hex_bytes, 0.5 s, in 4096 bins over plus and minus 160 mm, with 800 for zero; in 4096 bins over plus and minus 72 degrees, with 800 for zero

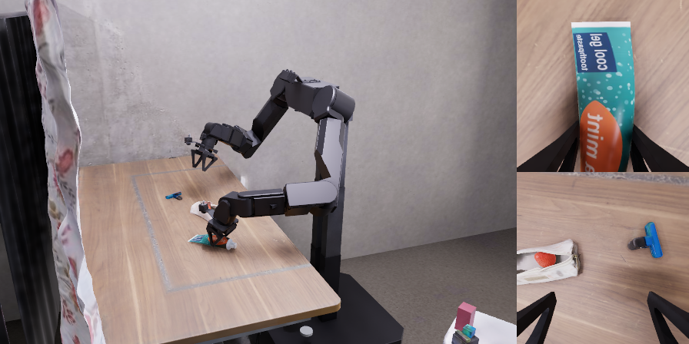R -250 648 1838, -33 87 -35, -53 14 84, 94. L -145 779 1431, -30 94 17, 50 1 86, 47. Base. Camera 799, 0 34 94, 100 0 0

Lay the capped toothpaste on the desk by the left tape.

8008008008008008000DB7E87855F67E27ED81793A800800800
